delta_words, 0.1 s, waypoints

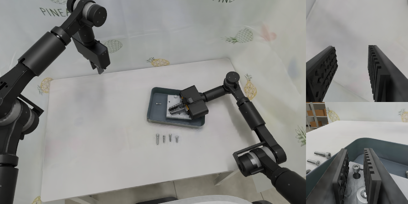R 90 880 472, -93 15 -34, -35 1 94, 15. L -219 683 556, 0 100 0, 77 0 -64, 30. Camera 943, 0 86 51, 100 0 0

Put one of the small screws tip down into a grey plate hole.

R right 0 tipaway 0 open 2 L right 0 tipaway 0 close 1
